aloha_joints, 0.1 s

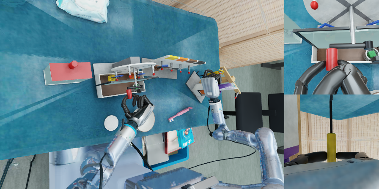R joints 37 -89 -11 -65 -71 86 -92, 479 -373 171, 69 -65 -32, 68 73 0, 15, tips -5 100 108, -24 112 138, -25 80 84, -39 82 69, -57 80 61. L joints -44 -74 1 -108 84 53 107, 371 119 147, 55 16 -82, 13 -99 -11, 19, tips 24 95 110, 55 111 138, 46 80 85, 53 84 62, 67 80 48. Camera 347 493 797, 4 -56 -83, -4 -83 55
[-0.763, -1.290, 0.010, -1.891, 1.463, 0.922, 1.864, 0.18, 0.024, 0.095, 0.110, 0.055, 0.111, 0.138, 0.046, 0.080, 0.085, 0.053, 0.084, 0.062, 0.067, 0.080, 0.048, 0.651, -1.549, -0.184, -1.126, -1.231, 1.493, -1.598, 0.14, -0.005, 0.100, 0.108, -0.024, 0.112, 0.138, -0.025, 0.080, 0.084, -0.039, 0.082, 0.069, -0.057, 0.080, 0.061]

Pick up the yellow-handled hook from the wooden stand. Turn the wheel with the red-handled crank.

[-0.769, -1.272, 0.003, -1.916, 1.451, 0.921, 1.874, 0.00, 0.024, 0.095, 0.110, 0.055, 0.110, 0.137, 0.046, 0.080, 0.085, 0.053, 0.084, 0.062, 0.067, 0.080, 0.048, 0.646, -1.546, -0.187, -1.207, -1.234, 1.523, -1.669, 0.00, -0.006, 0.100, 0.109, -0.024, 0.112, 0.138, -0.025, 0.080, 0.084, -0.039, 0.082, 0.069, -0.057, 0.080, 0.061]
